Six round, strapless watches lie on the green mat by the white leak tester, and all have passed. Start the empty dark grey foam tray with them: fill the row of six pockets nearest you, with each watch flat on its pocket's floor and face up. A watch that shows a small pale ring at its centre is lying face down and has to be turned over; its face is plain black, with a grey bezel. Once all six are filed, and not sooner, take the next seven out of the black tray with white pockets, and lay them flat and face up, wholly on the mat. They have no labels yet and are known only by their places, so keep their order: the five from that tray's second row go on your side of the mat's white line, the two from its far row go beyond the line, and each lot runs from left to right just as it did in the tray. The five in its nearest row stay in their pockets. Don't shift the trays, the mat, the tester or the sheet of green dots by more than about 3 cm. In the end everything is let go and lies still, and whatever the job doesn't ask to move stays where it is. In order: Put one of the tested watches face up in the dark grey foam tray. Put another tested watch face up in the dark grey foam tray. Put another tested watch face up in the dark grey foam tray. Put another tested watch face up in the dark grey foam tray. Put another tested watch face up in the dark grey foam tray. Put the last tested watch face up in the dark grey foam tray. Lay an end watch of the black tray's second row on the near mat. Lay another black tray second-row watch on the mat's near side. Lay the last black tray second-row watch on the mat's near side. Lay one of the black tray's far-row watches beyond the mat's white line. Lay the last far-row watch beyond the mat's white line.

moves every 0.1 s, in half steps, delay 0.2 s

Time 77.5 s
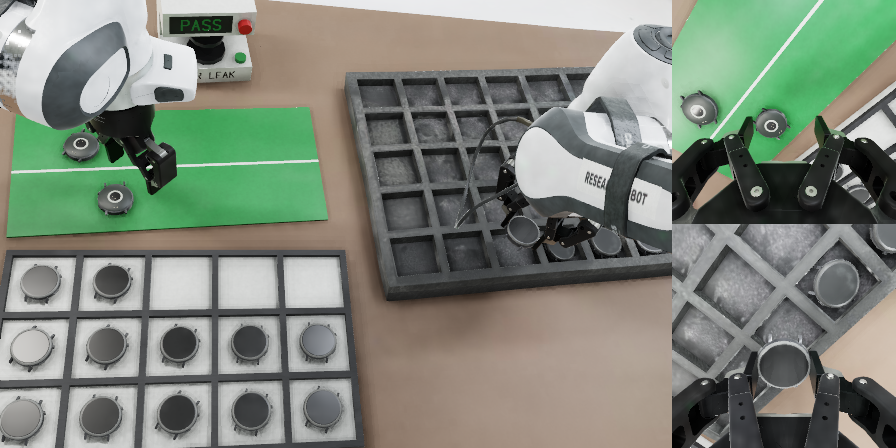C558 R592694370499600501578502437047e600573265 L465699384504600499577497436070e417586284

R509540509 L499496522504496508500
R509536509 L498496520504496508500
R507534507 L500498517504498505500
R506534509 L501500513
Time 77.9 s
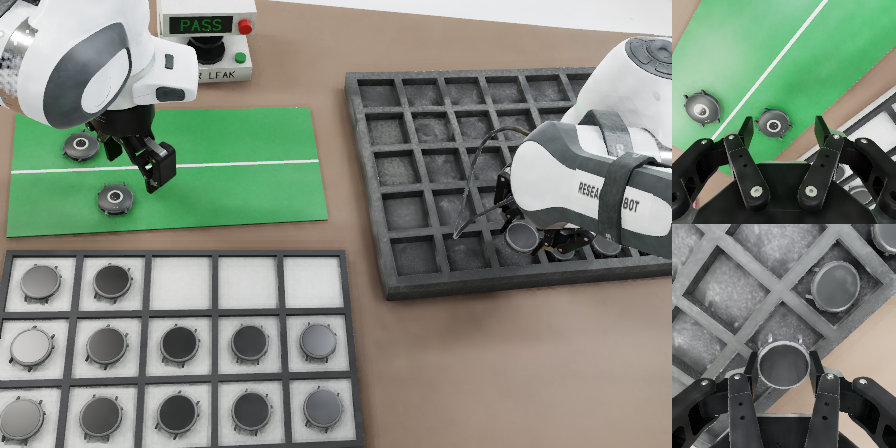C558 R593698370499600501578501437047e600573267 L464698386501600500577499437070e417586285

R506534509 L500502507
R505530506
R505524506
R505520506
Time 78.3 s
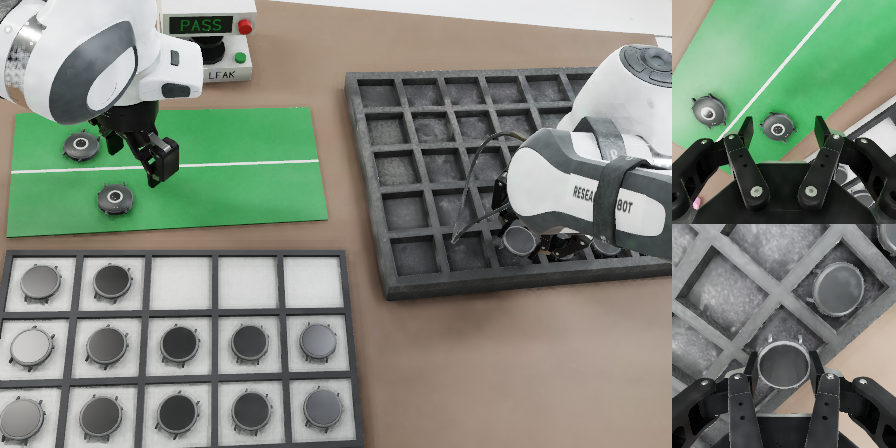C558 R593700371499600501578501437047e600573268 L464698387500600501578500437070e418587286

R505516506
R504516508
R504514508
R503510507
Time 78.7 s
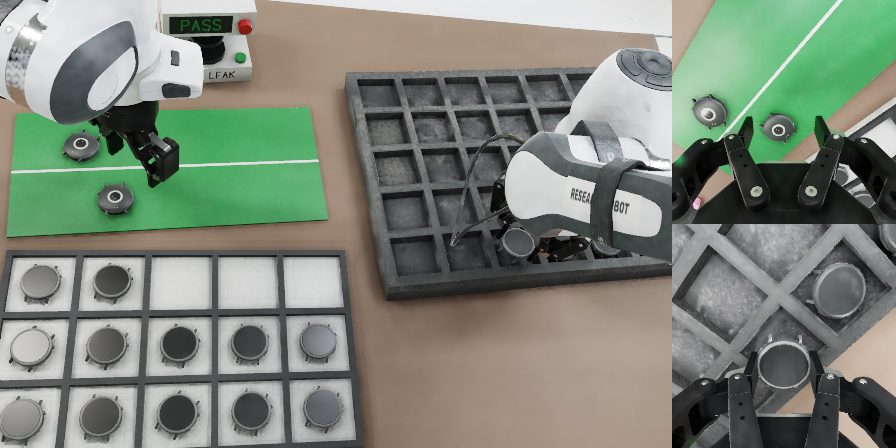C558 R593702371500600500578501437047e600574269 L464698387500600501578500437070e418587286

R503504507
R501500506
R500496507
R498494506
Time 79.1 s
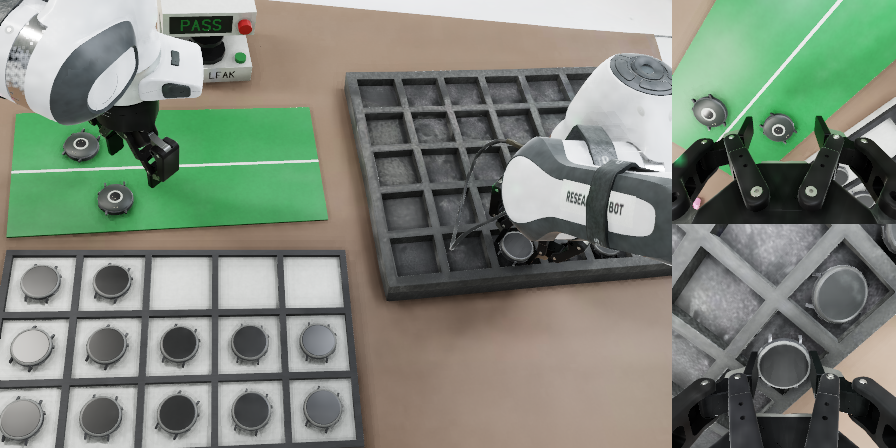C558 R594704371500600500578500437047e600574271 L464698387500600501578500437070e418587286

R499496504
hold
hold
hold
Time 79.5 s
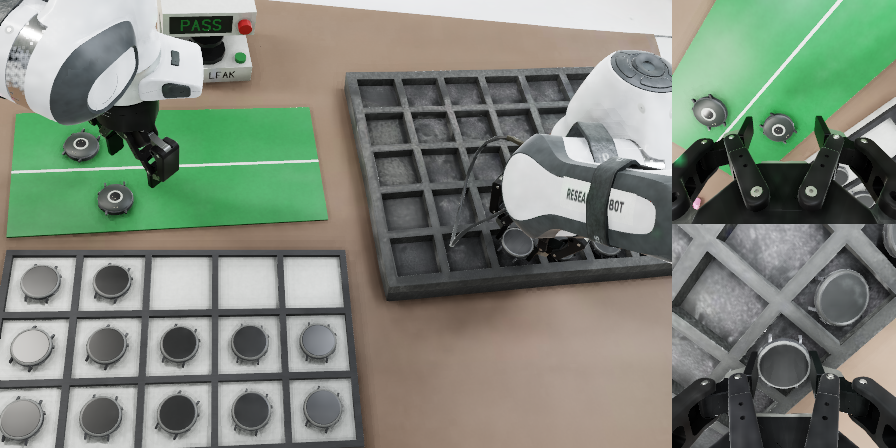C558 R594703372500600501578500437047e600574271 L464698387500600501578500437070e418587286

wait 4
R500498497500500500514 L488502489
R500498497500500500514 L475508480
R500496497500500500514 L461524468
R500496497500500500510 L450538460
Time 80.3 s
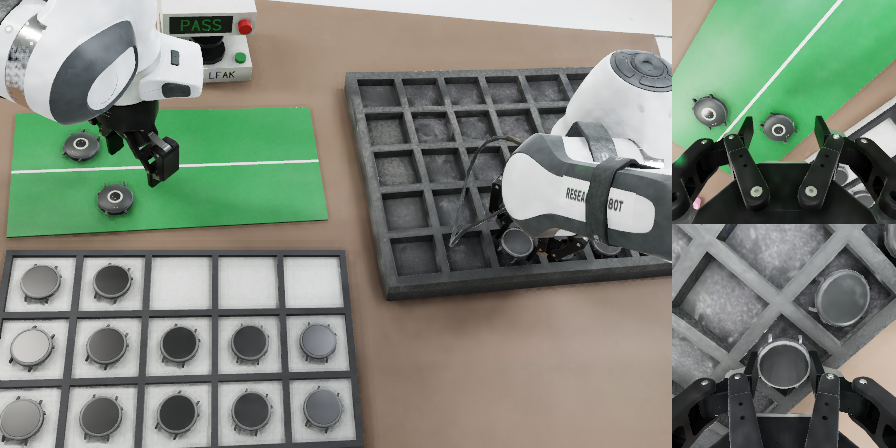C558 R594703372500600500578500437050e600574271 L464698387500600501578500437070e417587285

R500496497 L457548467
L470554476
L483546486
L493540493
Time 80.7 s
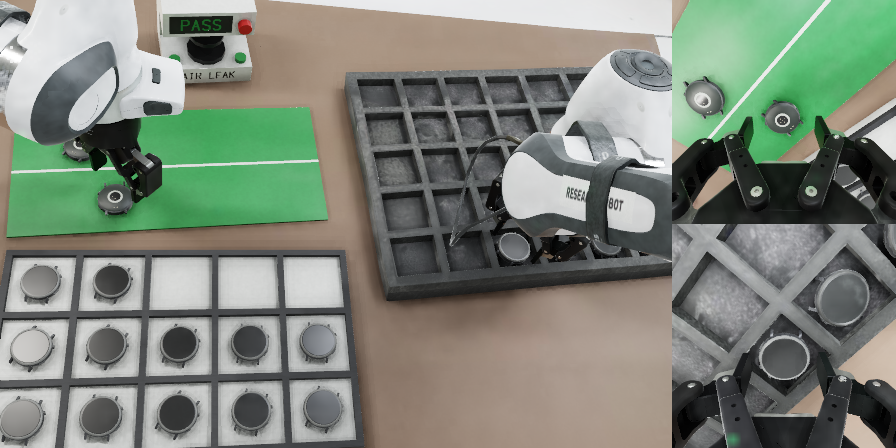C558 R594703372500600500578500437060e600574271 L458704383500600500579500438070e416586284

L496528499
L498522503
L499518504
L501516506
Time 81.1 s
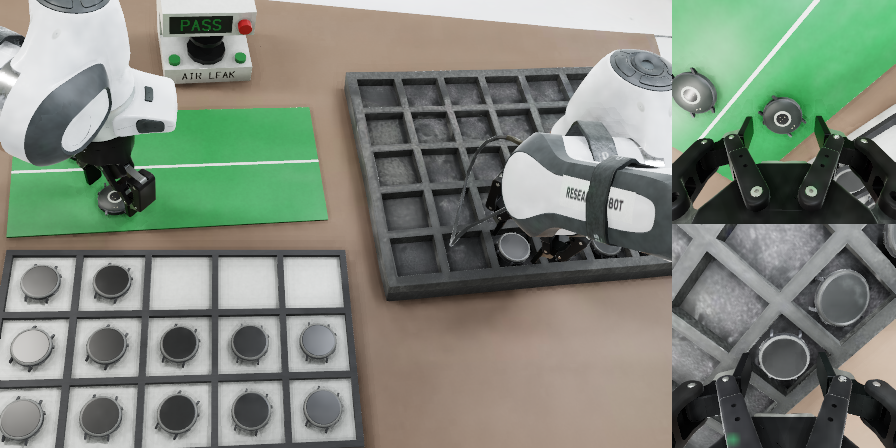C558 R594703372500600500578500437060e600574271 L457708381500600500579501439070e416586284

L501516506
L501516506
L499514504
L499512504
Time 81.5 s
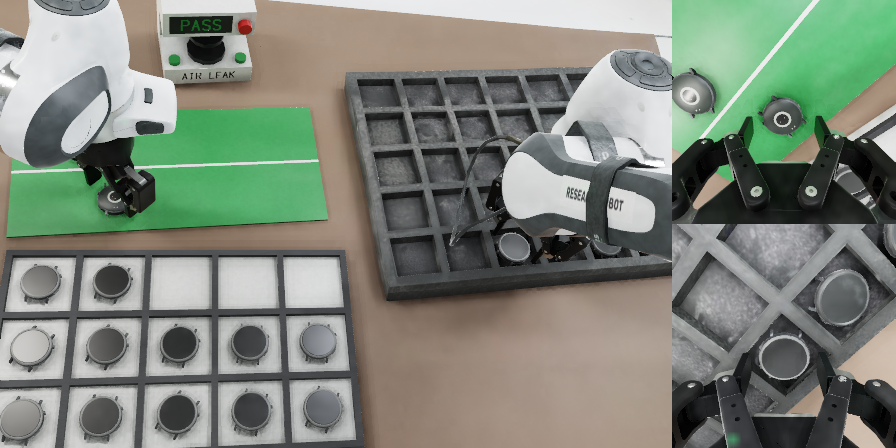C558 R594703372500600500578500437060e600574271 L457708381500600501578501438070e416586284

L499508504500500500460
L500504503500500500460
L503500502500500500460
L503498502500500500460
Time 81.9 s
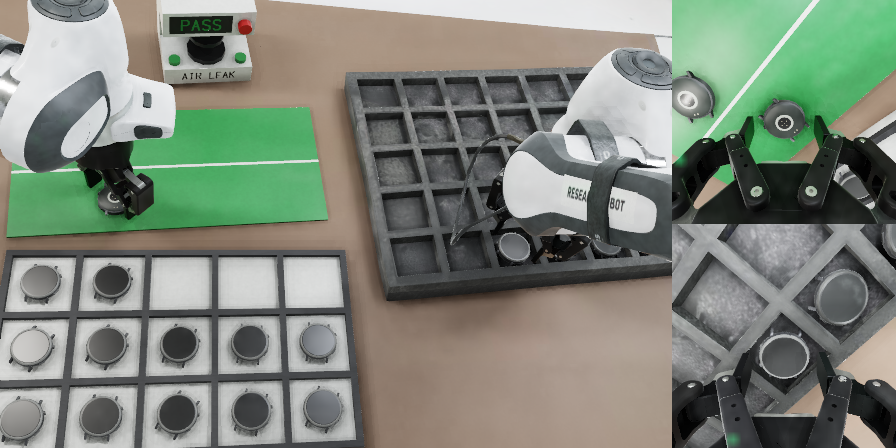C558 R594702372500600500578500437060e600574271 L457710382500600501578501437053e416586285

R500486497 L503498502500500500460
R500470497 L503498502500500500460
R488444499498500506500 L503482502500500500460
R475424504498500513500 L503466502
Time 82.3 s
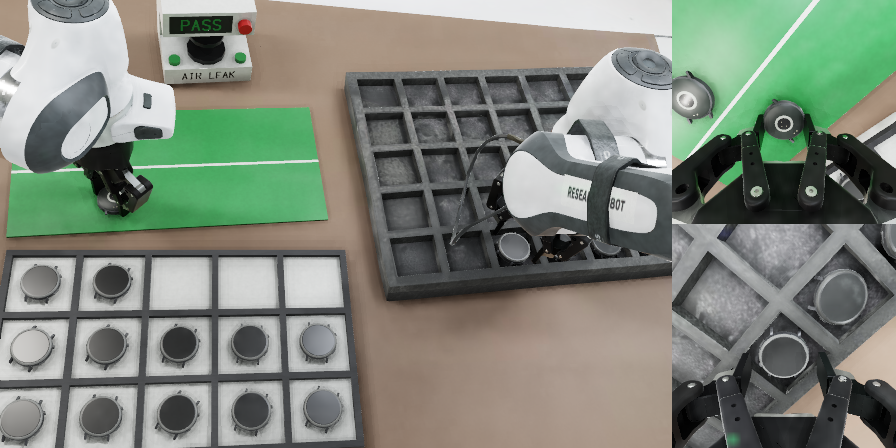C558 R594702371500600500578500437060e600574269 L457710382500600501578501437046e416586285

R450416509499500529510 L510434500500500493490
R430416512499498543510 L515408493500500486490
R418426513498496552509 L527384480499500470490
R415432516495496555500 L538372470498500457490
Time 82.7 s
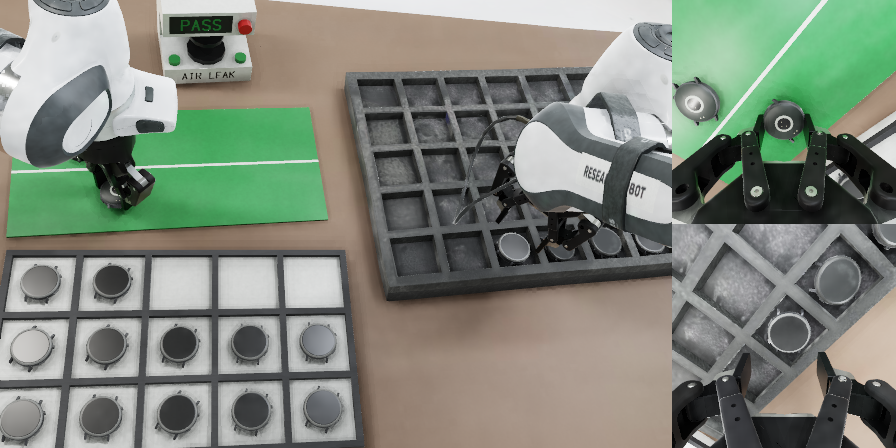C558 R588691371491600499576506435070e600573265 L458706384502600503577501437046e415585283

R411440518497496557500 L544376462500500451490
R409442522496496558500 L544388458502500448490
R408446523497496557500 L543406452502500448490
R409450524498496555500 L542420454502500448490
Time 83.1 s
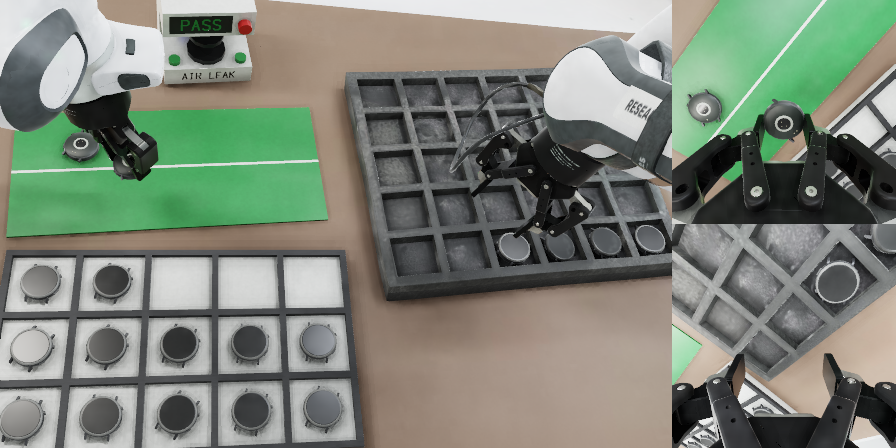C558 R575680370465593496572524435070e601573262 L466688384524597505575484436046e411581277

R434468527500498542500 L528444461502498462490
R435472530500498542500 L530448465502498462490
R427472531499498546500 L536446467503498458490
R441480532500498539500 L531456470503498465490
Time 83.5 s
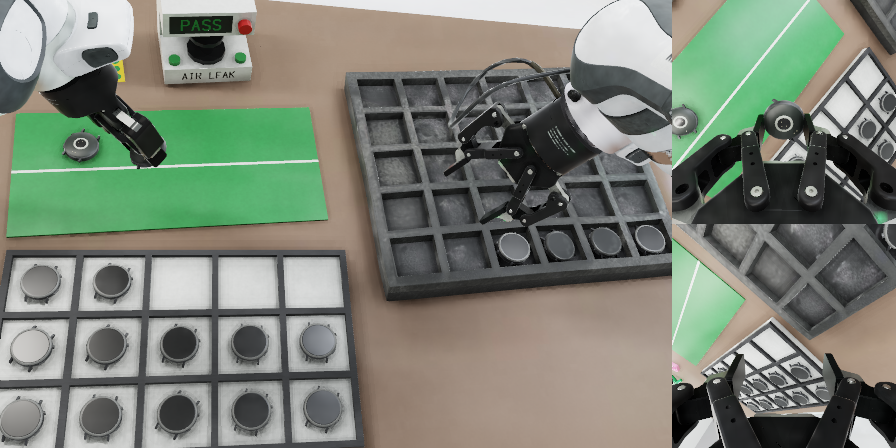C558 R563673370445583494565538434070e601573263 L471679381545589505570469436046e408579271

R439480535498498540500 L528454471504498463490
R430476537498498545500 L532448469503498458490
R443482536501498537500 L526454470503500465490
R437480537501500540500 L527452468502500462490
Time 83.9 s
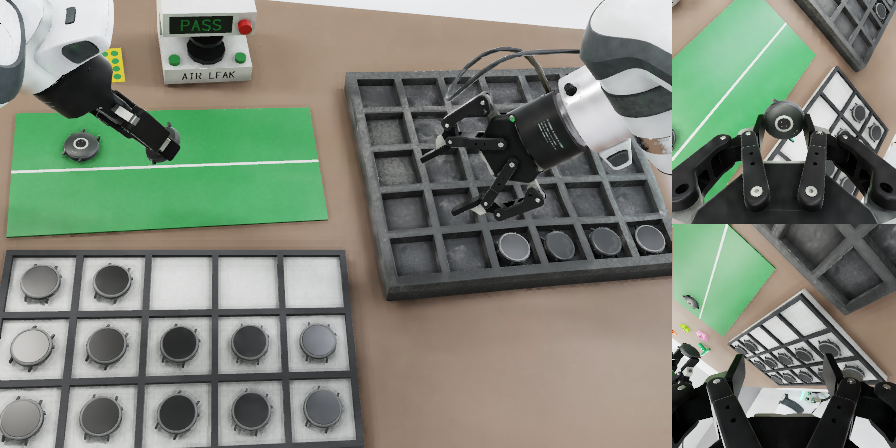C558 R552667370429570492556549433070e601573265 L477673380561579508563457435046e407578269

R429476538501500544500 L533446467503500458490
R443482536502500538500 L526452470501500464490
R439482538501500540500 L526452470502500462490
R431480539501502544500 L531448470504500456490
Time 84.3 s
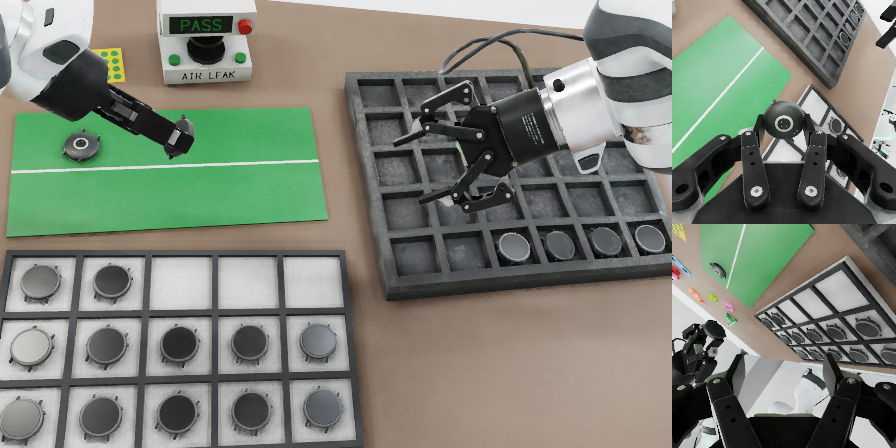C558 R542663370417556490547557433070e601574269 L482669379574566509554448434046e406577268

R444486539501502537500 L525454471502500462490
R439488538501502540500 L525454471503500461490
R429484538501502544500 L528450474504500456490
R444488539502504538500 L523456477502498462490
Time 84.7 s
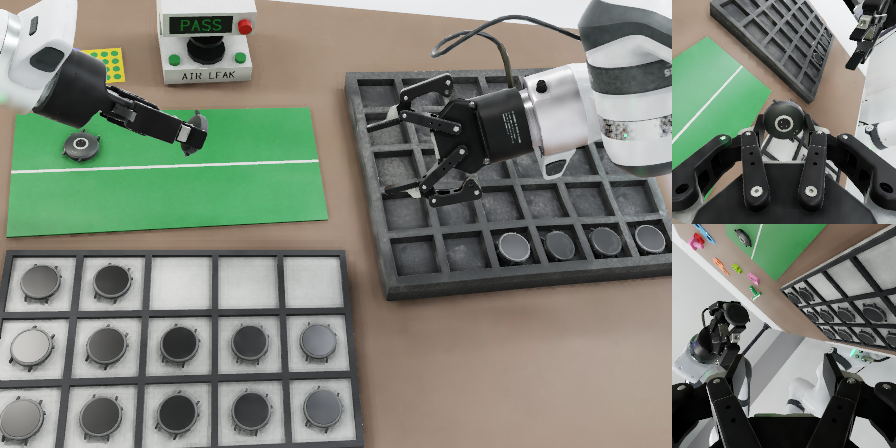C558 R533659370409539488536563431070e600575273 L486665377585553509544440433046e406577268

R436492538502504538500 L525460478503498461490
R426490539502504543500 L530458482504498456490
R439494538502504536500 L525464486503500461490
R433500536501504533500 L524470490503500461490
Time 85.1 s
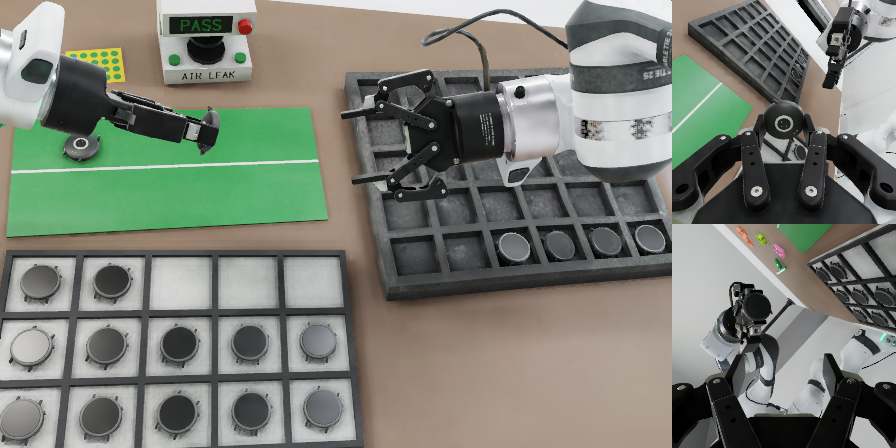C558 R523654370403520488523568430070e599576278 L491659375593535510532434432046e406577268

R434502539502506528500 L525472496503498461490
R435500537503506527500 L524476497502498462490
R440506533503506520500 L526480498503498465490
R450510533504506512500 L524480500502498470490
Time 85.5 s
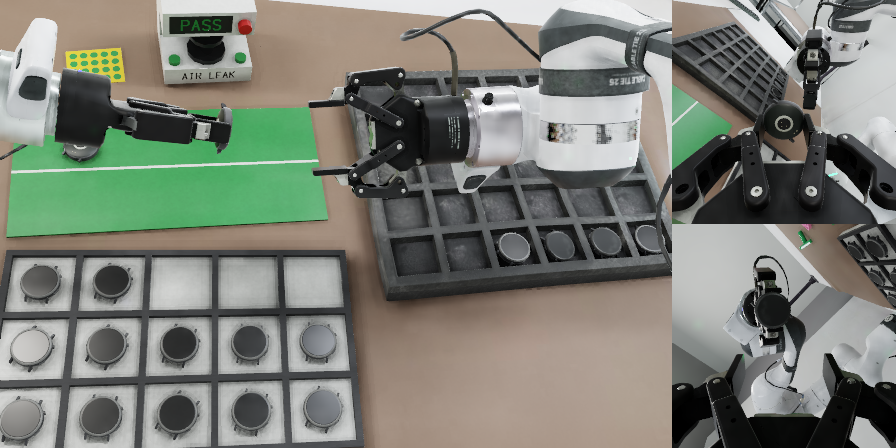C558 R512651370401506487513569429070e597578283 L495656374598519510520431430046e406578270

R459514534504506508500 L522480501502498472490
R467514536505508506500 L519480501502498477490
R474516538505508503500 L520482502501498481490
R478520538505510503500 L522484503502498484490
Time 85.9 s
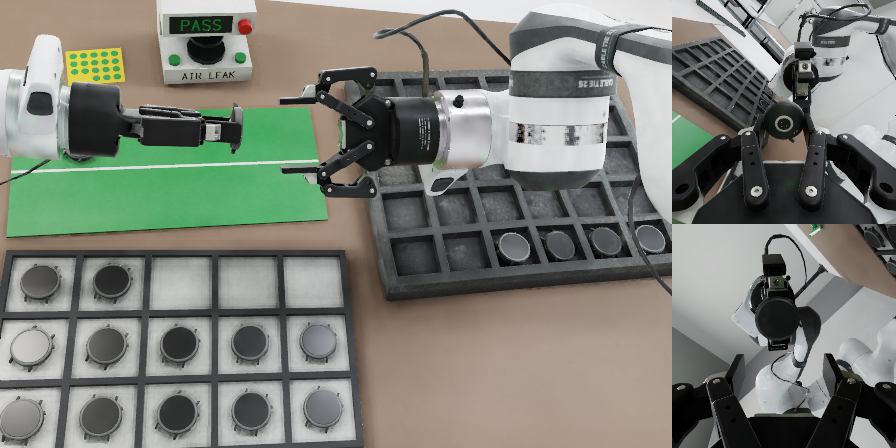C558 R506650369401501486511569428070e595579285 L498655374599508510512430430046e407579274

R480522539506510502500 L525484503502498487490
R481524541506510502500 L527484504501498488490
R480524542504510501500 L528484505501498488490
R483524542504510501500 L526484508501498491490
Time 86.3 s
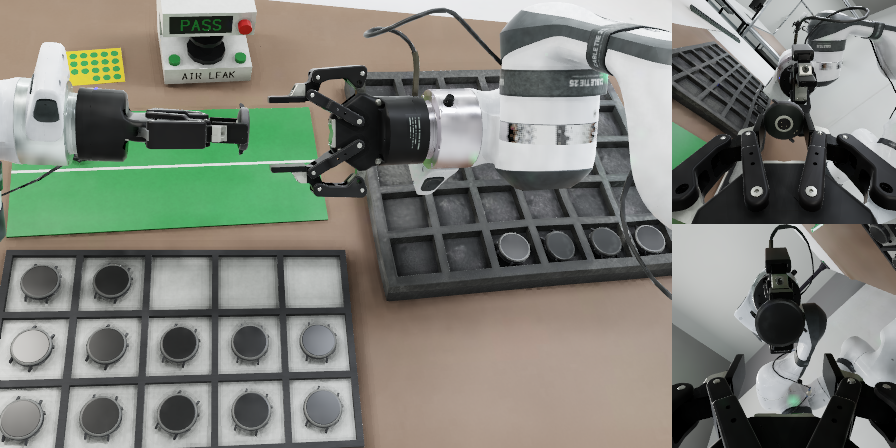C558 R503650369401501485511569429070e595579285 L500655373599504510510430430046e407580275

R484524543504510501500 L521484508501498491490
R489524544504512501500 L518486510500498493490
R492524543504512501500 L513486509500498493490
R493524541504512501500 L513488509500498493490
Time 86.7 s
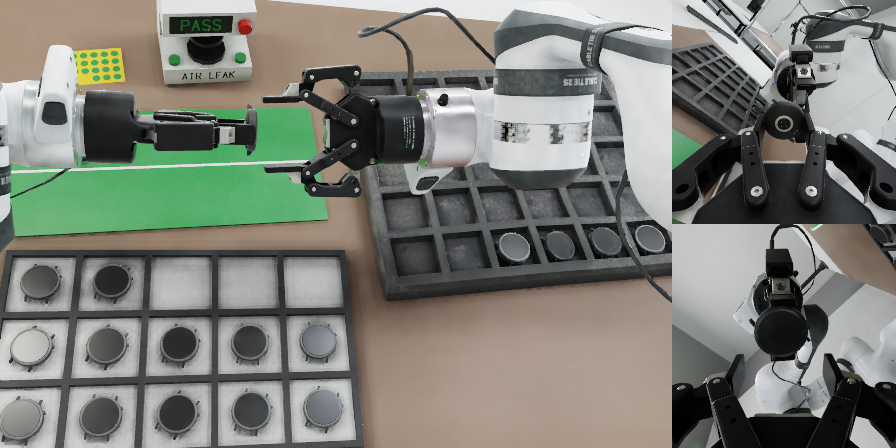C558 R502650369401501485511569429070e594579286 L502655373599503509509430430046e408580275

R493524541504510501500 L513488509500498493490
R493522534503508502500 L513488509500498493490
R494516523 L510490507500498493490
R495510514 L507494505
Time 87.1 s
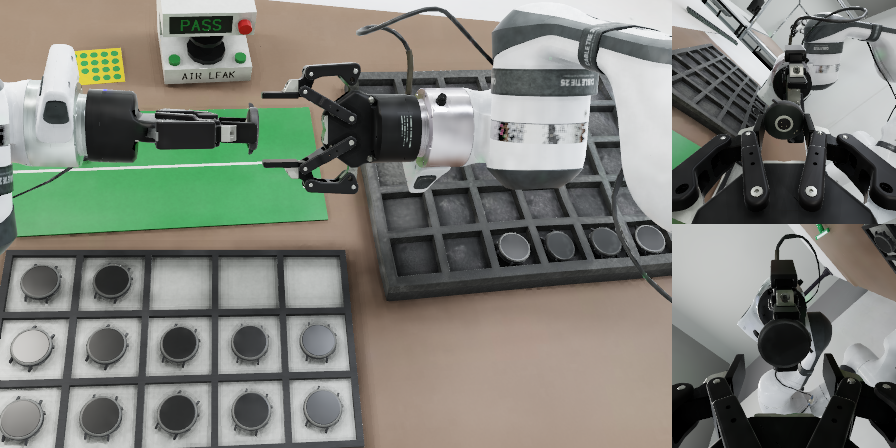C558 R502652372401501489508570429070e594580287 L503654374599502510509429430046e408580276

R499502504 L500496503
R500496500
R502492497
R502492494 L497498500
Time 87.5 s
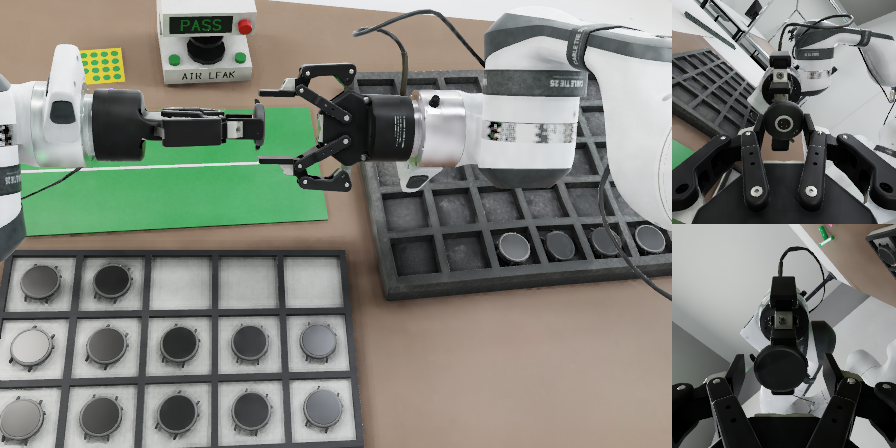C558 R501654375401500490507570429070e593581290 L504653374599500511507429430046e408581276

R502494494
R502496494
R502496494
R502496494
R503496495
R503498495
R503500495
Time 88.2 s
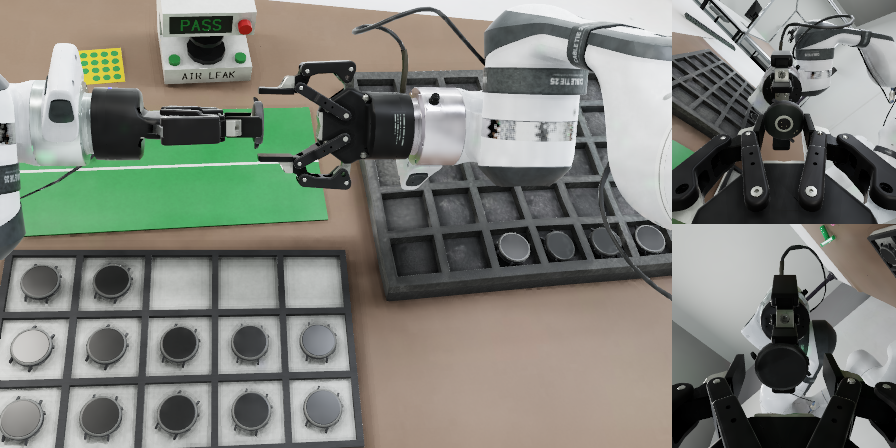C558 R501653375401500490507571430070e593581290 L504653374599500511507429430046e408581277

R503502495
R503504495
R503502495
R502502497
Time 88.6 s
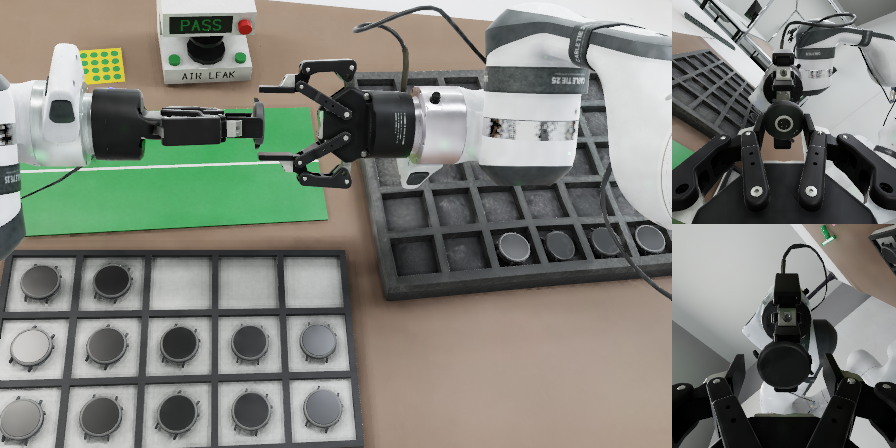C558 R501653375401500490507571430070e593581289 L504653374599500511507429430046e408581277

hold
hold
hold
hold
